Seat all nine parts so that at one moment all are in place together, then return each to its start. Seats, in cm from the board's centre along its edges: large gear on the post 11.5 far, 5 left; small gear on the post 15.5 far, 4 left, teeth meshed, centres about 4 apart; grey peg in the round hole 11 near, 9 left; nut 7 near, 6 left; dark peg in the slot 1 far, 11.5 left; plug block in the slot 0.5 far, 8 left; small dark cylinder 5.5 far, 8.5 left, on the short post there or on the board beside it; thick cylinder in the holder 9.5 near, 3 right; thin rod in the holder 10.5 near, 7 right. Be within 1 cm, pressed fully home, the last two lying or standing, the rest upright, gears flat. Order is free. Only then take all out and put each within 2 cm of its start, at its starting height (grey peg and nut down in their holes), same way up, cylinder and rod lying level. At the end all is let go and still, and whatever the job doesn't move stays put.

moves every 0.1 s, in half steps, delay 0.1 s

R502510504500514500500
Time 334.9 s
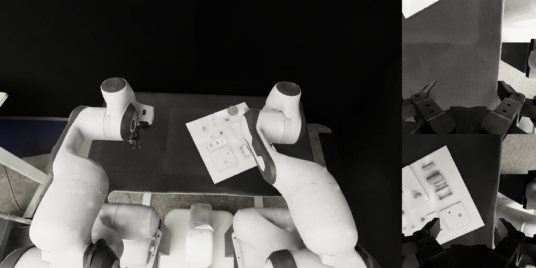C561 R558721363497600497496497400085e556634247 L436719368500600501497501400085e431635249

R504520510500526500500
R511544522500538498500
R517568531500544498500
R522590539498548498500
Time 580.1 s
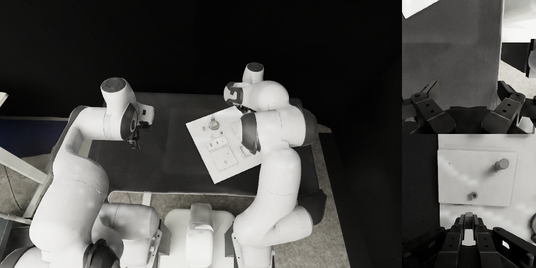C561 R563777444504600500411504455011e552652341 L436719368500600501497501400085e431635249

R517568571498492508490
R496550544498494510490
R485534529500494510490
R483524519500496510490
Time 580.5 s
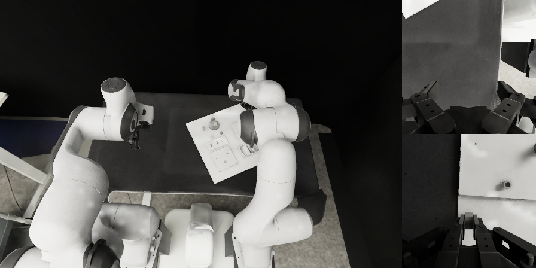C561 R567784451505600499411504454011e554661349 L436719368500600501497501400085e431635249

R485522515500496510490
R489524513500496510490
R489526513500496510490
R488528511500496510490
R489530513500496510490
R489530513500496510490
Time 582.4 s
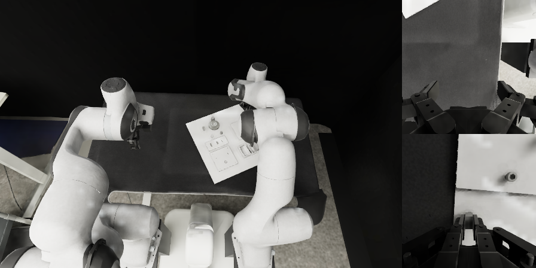C561 R565788453500600500412500452011e555665352 L436719368500600501497501400085e431635249

R498504498
R498504498
R500502498
R500500500
R500500500500500500529
R500500500500500500529
R500500500500500500529
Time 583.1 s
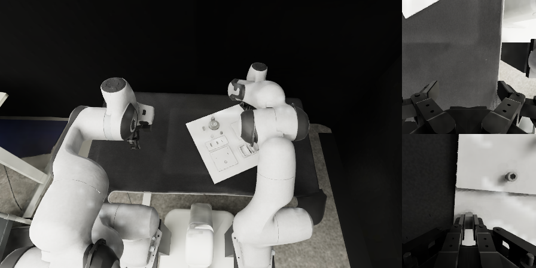C561 R565789453500600500412500452029e555665352 L436719368500600501497501400085e431635249

R502496500500500500518
R502490500500500500505
R502486502
R502486500
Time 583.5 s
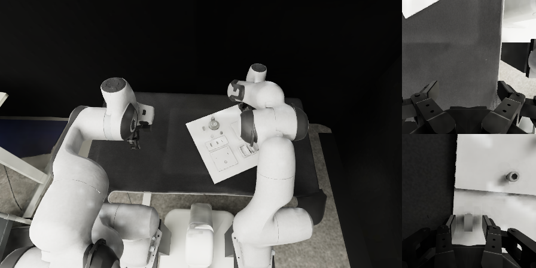C561 R565790453500600500412500452040e555666352 L436719368500600501497501400085e431635249

R502490496
R502492494
R502494492
R502494492
R502494492
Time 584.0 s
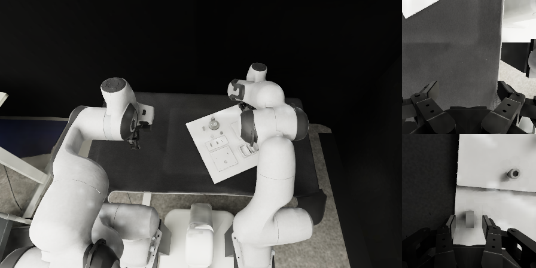C561 R565789454500600500412500452040e555665352 L436719368500600501497501400085e431635249

R502478492
R500462492
R500448494
R500440494
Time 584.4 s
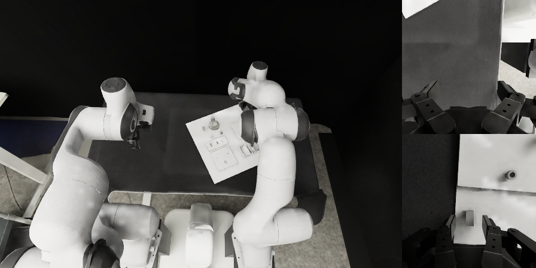C561 R565785454500600500412499452040e555664351 L436719368500600501497501400085e431635249

R483456487500502498500
R469476481
R426496465500506498500
R388508453498508496500
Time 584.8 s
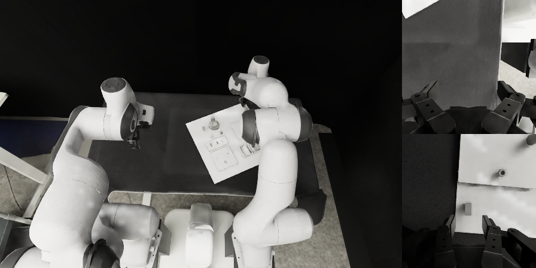C561 R562778453499600500412499452040e553660348 L436719368500600501497501400085e431635249

R351510443500510496500
R331506440502510496500
R327502438504510496500
R333500437504510496500
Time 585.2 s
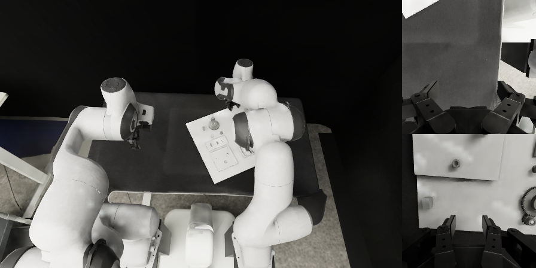C561 R539780446499600498411498454040e546657345 L436719368500600501497501400085e431635249

R359498444504512498500
R384500451504512496500
R428502467504510496500
R465504480504510496500
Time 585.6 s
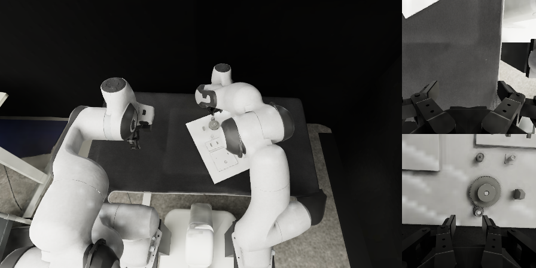C561 R517779439499600497410498456040e538655342 L436719368500600501497501400085e431635249

R492520490506508496500
R506536496506508496500
R508544498506506496500
R506550500504506496500
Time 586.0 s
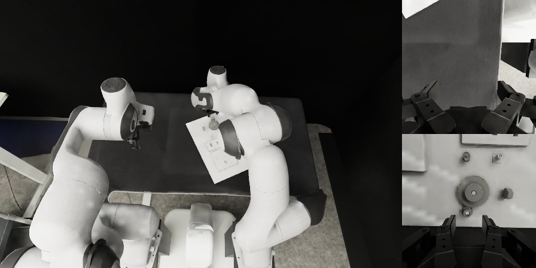C561 R516781437499600498410498457040e537655341 L436719368500600501497501400085e431635249

R504544504504506498500
R502536506504506498500
R500528508504506498500
R498522508504504498500
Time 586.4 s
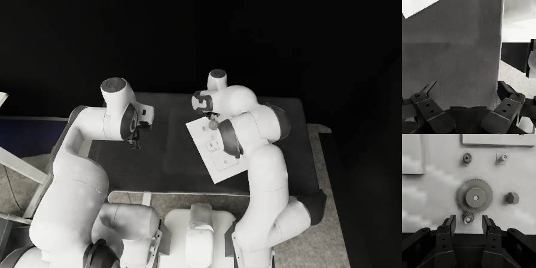C561 R516785437499600498409498458040e536656342 L436719368500600501497501400085e431635249

R496518508504504498500
R496518508506504498500
R496518508506504498500
R496520508504504498500
R496520506504504498500
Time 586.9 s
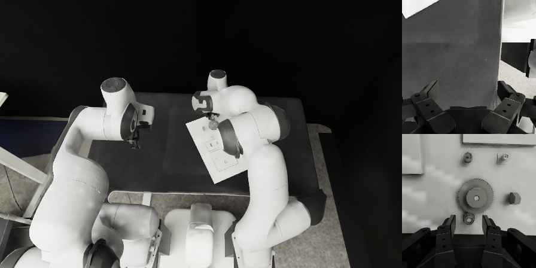C561 R516785437499600498409499458040e536656342 L436719368500600501497501400085e431635249

R496520506504504498500
R496520506504504498500
R496520508504504498500
R496520506504504498500
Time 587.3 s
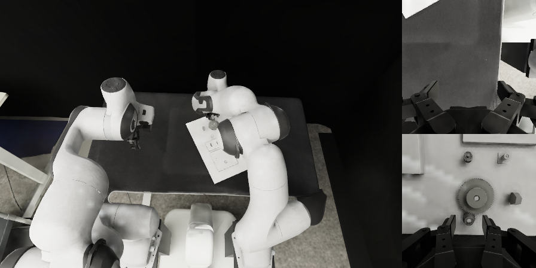C561 R516787437499600499409499458040e536657343 L436719368500600501497501400085e431635249

R498516504
R500508504
R502502504
R502498504
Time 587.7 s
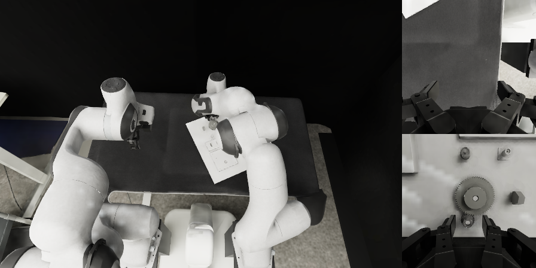C561 R516789437499600499409499459040e536658344 L436719368500600501497501400085e431635249

R502496504
R502496504
hold
hold
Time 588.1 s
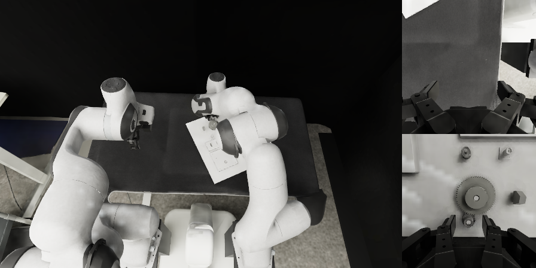C561 R516789438500600500409500459040e536658344 L436719368500600501497501400085e431635249

hold
R500498502500500500460
R500498500500500500460
R500498500500500500461
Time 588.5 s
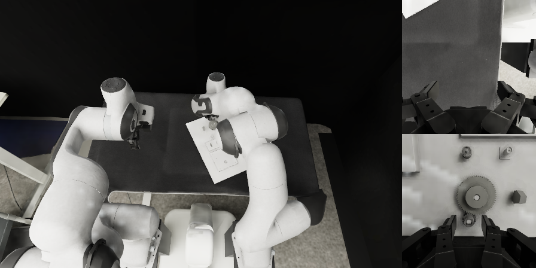C561 R516789438500600500409500459023e536658344 L436719368500600501497501400085e431635249

R500500500500500500477
R500500500500500500486
R500500500500500500486
R500500500500500500486
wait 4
R500480498
R500460498
R500432498
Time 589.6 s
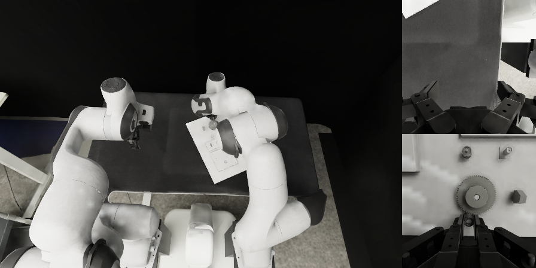C561 R516787438501600500409501459014e536656342 L436719368500600501497501400085e431635249

R500406498
R512418497
R524438495
R556474489
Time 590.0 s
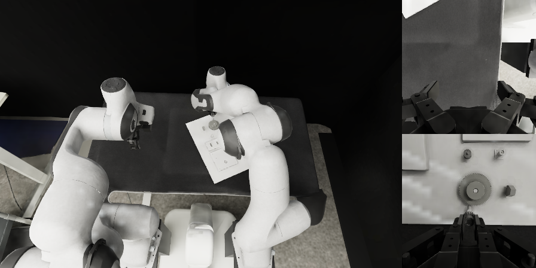C561 R516777440500600502409500459014e538654340 L436719368500600501497501400085e431635249

R583504482
R603538479
R611558477
R589560482
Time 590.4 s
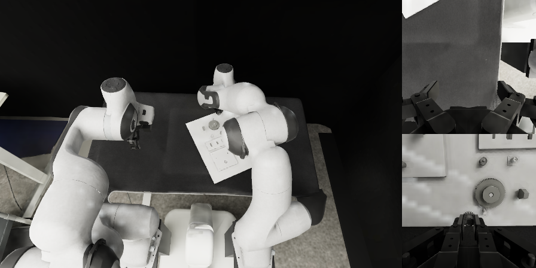C561 R528778439501600500408501462014e541652340 L436719368500600501497501400085e431635249

R565558485
R532544489
R510532492
R498522492500494502490
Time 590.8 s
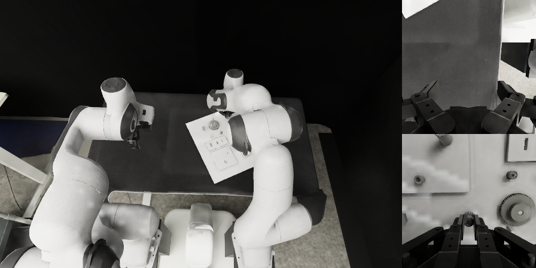C561 R537785438502600500408501462014e544654342 L436719368500600501497501400085e431635249

R496518494500494504490
R496516494500496504490
R496516494
R496516494
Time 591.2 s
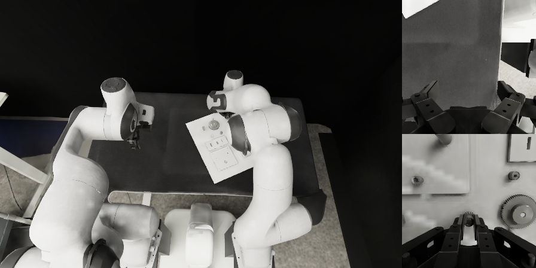C561 R537786438502600500408501461014e544655343 L436719368500600501497501400085e431635249

R496518494
R496518494
R496516494
R496516494
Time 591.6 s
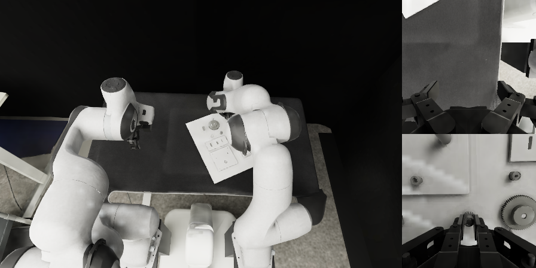C561 R537787438502600500408502461014e544655343 L436719368500600501497501400085e431635249

R496514496
R496514496
R496514496
R496514496
R496514496
R496512496
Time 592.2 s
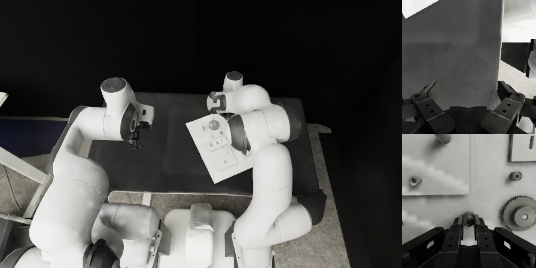C561 R537787438502600500408501461014e544655344 L436719368500600501497501400085e431635249

R496510496
R498508496
R500504496
R500502496
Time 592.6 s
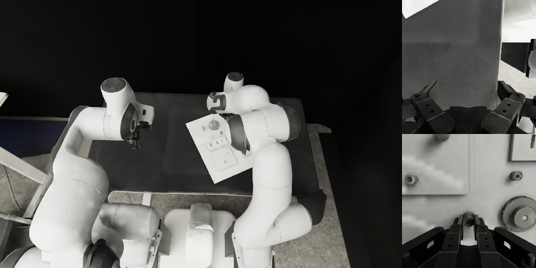C561 R536788438500600500408500460014e544656344 L436719368500600501497501400085e431635249

R502502496
R502502496
R502500498
R500500500
R500500500500500498528
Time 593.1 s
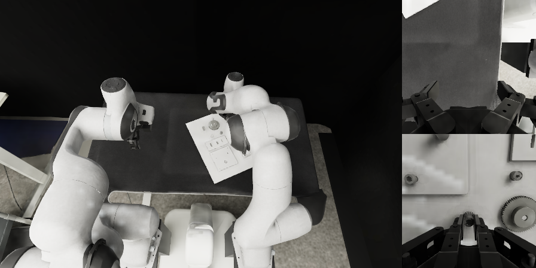C561 R536789438500600500408500460014e543656344 L436719368500600501497501400085e431635249

R500500500498500498528
R500500500498500498528
R500498500500500500517
R502494504
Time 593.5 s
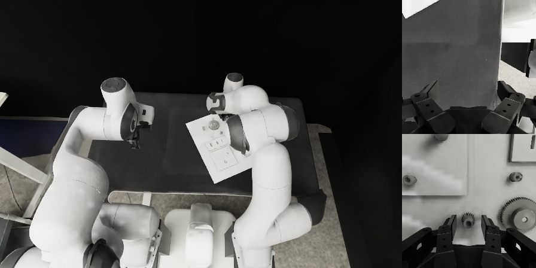C561 R536789437500600500409500460042e543656344 L436719368500600501497501400085e431635249

R502492504
R500492504
R500492504
R498492504
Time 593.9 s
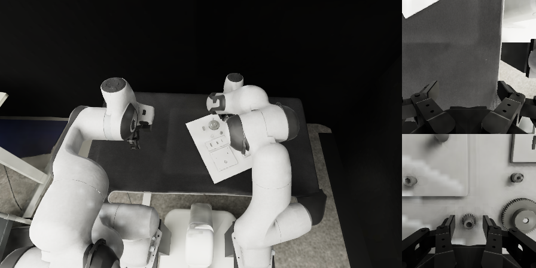C561 R536789438500600500408500460042e543656344 L436719368500600501497501400085e431635249

R498492504
R498494502
R498494502
R500480500
R500464500
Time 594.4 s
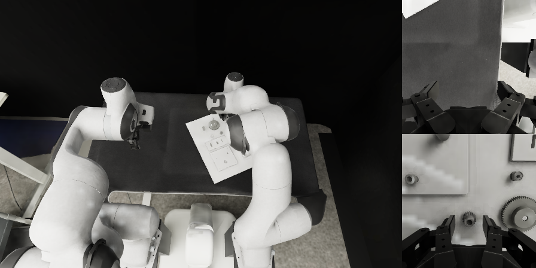C561 R536788438500600500408500460042e543655343 L436719368500600501497501400085e431635249

R496448496
R492438490
R461454470496500498517
R430472449496500498517
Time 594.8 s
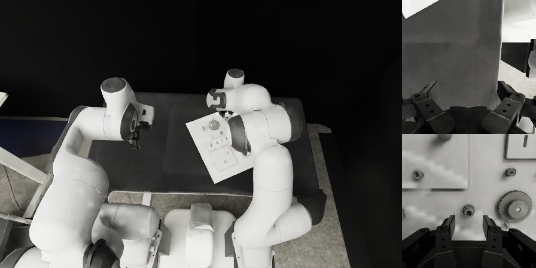C561 R533780439499600502409499459049e542652340 L436719368500600501497501400085e431635249

R403492432496500496516
R390504419496502496500
R419508432498504496500
R454506452
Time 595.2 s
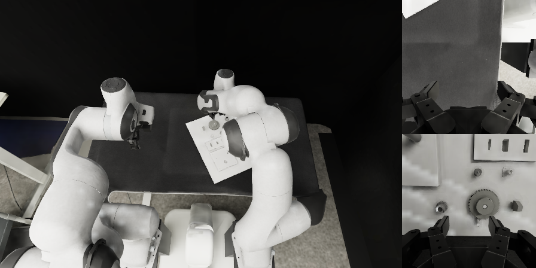C561 R517779431498600500409498458059e539650337 L436719368500600501497501400085e431635249

R491520472
R511534485500504496500
R518544491
R514550493
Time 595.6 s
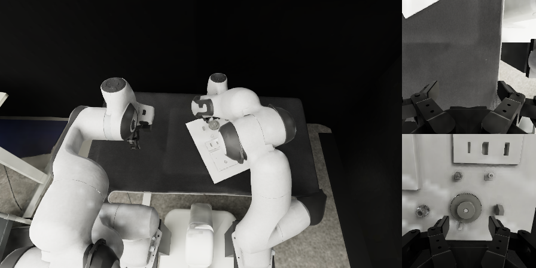C561 R516782428499600500409499458059e537650336 L436719368500600501497501400085e431635249

R510544498
R508536498
R506528500
R504520500
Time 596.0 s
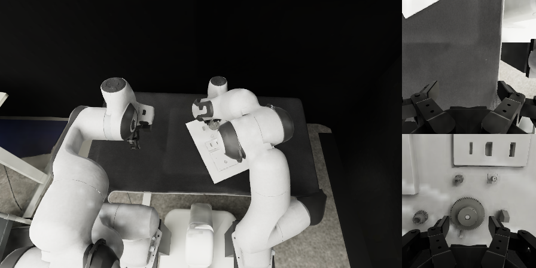C561 R517785428500600499409499458059e536651338 L436719368500600501497501400085e431635249

R504518500
R504516500
R504518500
R504518500
R504520500
R504520500
R504520500
R504520500
R504520500
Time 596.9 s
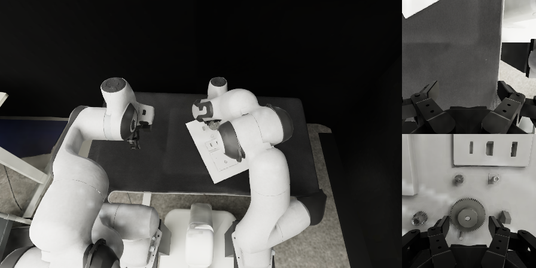C561 R517787428500600500409499458059e536652338 L436719368500600501497501400085e431635249

R502518500
R502514500
R500508500
hold
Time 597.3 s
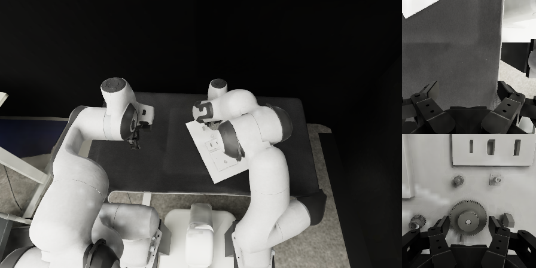C561 R517789428500600499409500459059e536653339 L436719368500600501497501400085e431635249

R500496502
R500496504
R500496502
R500496502
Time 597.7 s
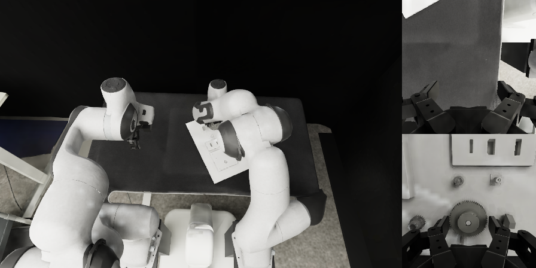C561 R517789428500600500409500459059e536653339 L436719368500600501497501400085e431635249

R500496502
R500496502
R500496502
hold
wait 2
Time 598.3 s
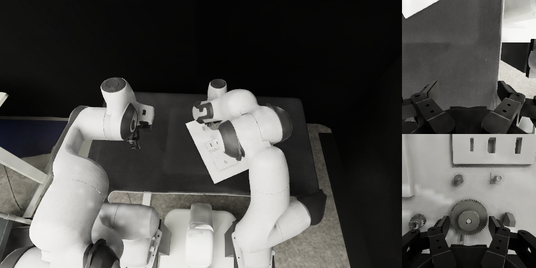C561 R517789428500600500409500459059e536653339 L436719368500600501497501400085e431635249

hold
R500500498500500500460
R500500498500500500460
R500500498500500500460
R500500498500500500460
